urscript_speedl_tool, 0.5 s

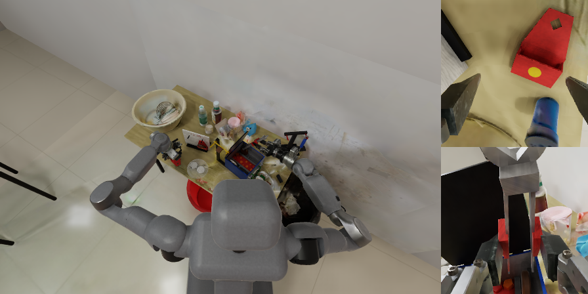R 194 1077 669, -75 18 64, 66 15 73, 37. L -296 1214 673, 5 95 32, -71 26 -65, 84. Camera 1292, -1 86 51, 100 1 0

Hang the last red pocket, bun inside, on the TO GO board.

speedl(in_tool([0.000, 0.000, 0.000, 0.00, 0.00, 0.00]), a=5) # right
rq_move(157) # right
speedl(in_tool([-0.014, 0.021, 0.023, -0.25, -0.14, 0.41]), a=5) # left
rq_move(11) # left
